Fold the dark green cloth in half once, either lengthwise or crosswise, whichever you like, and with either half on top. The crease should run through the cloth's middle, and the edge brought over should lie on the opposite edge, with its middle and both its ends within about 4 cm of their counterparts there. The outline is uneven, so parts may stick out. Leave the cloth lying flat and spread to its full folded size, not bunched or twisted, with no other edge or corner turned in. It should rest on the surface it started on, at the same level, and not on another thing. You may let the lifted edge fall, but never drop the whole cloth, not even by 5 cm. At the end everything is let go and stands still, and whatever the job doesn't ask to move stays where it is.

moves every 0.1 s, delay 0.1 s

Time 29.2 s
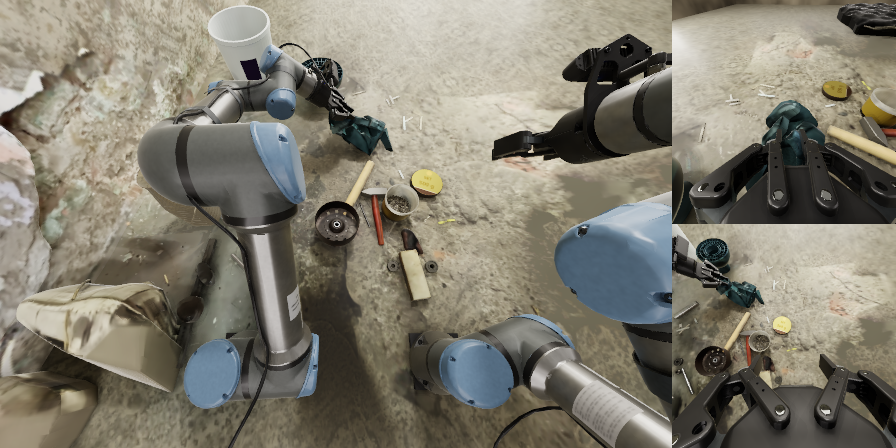C567 R586593328502589545600498498088 L515659426575566507509500400029

L510514505500500506490
L509514505500500506490
L509515505499500507490
L510515505499500507490
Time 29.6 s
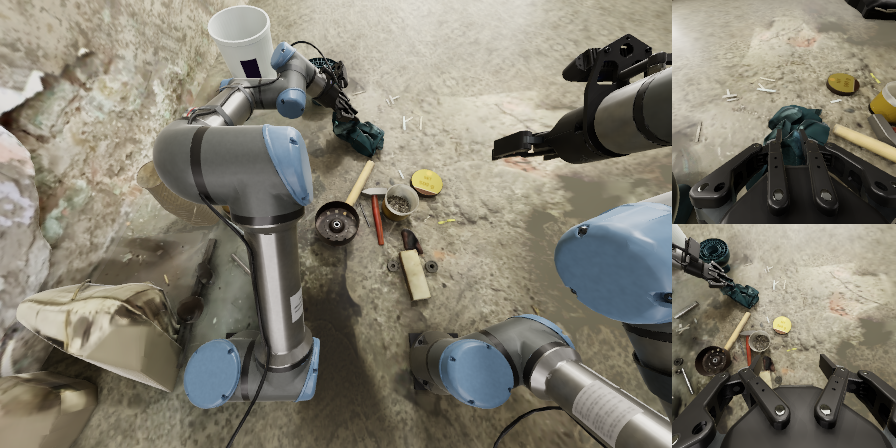C567 R586593328502589545600498498088 L518663428569572507509501400029

L510516504499500507490
L508513504499500505490
L507512504499500504490
L507511503499500504490
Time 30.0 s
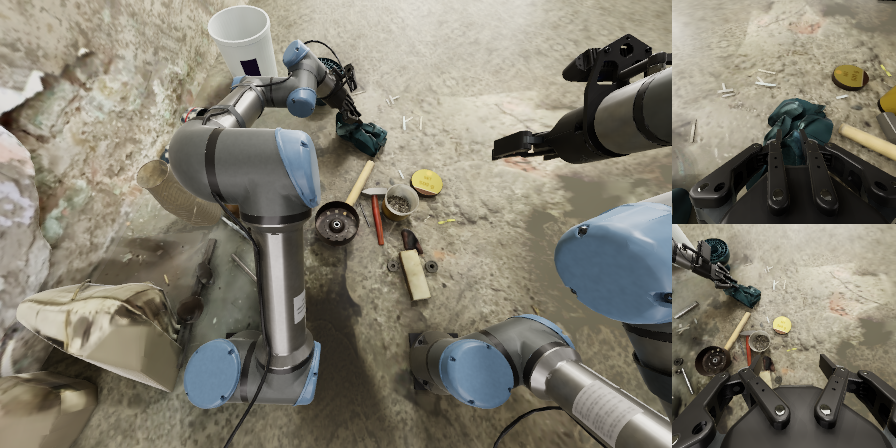C567 R586593328502589545600498498088 L522667430564577506509500400029

L507512503499500504490
L507511503499500504490
L505511503499500504490
L505510502500500504490
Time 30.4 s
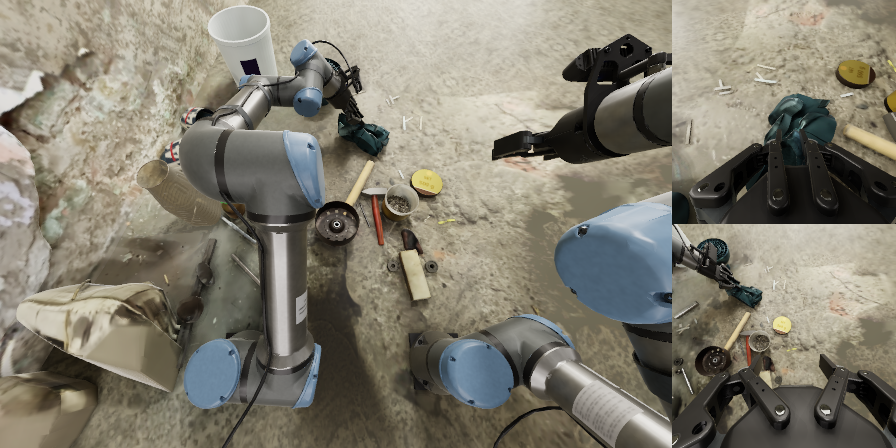C567 R586593328502589545600498498088 L524670431560580505509500400029

L504509502
L504508502500500502490
L504508502
L504508502499500502490
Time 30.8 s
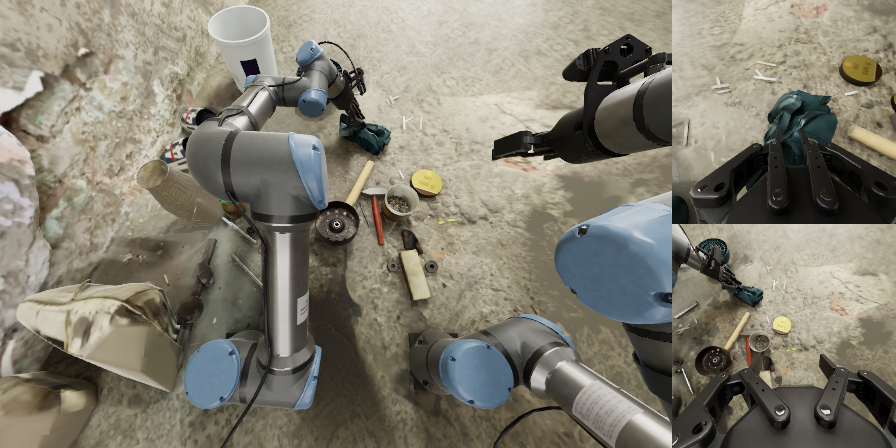C567 R586593328502589545600498498088 L526672432557582506509501400029

L504508501
L503507501499500502490
L503507501
L502507501499500502490
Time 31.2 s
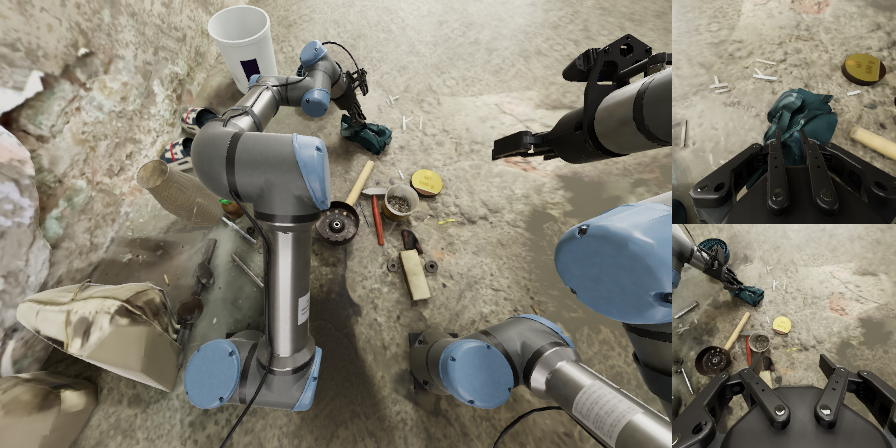C567 R586593328502589545600498498088 L527674432556583505509500400029

L502507500
L502507500
L502507500499500501490
L502508500
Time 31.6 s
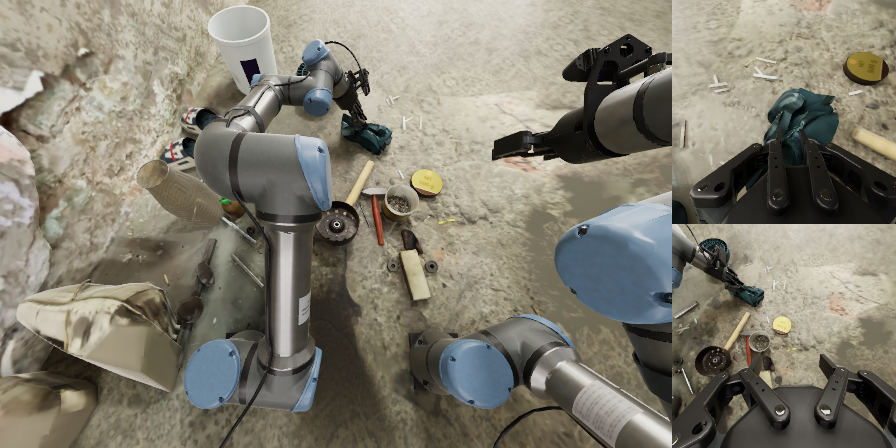C567 R586593328502589545600498498088 L527674432555584505509500400028

L502508500499500502490
L502508500
L502508500
L501508500
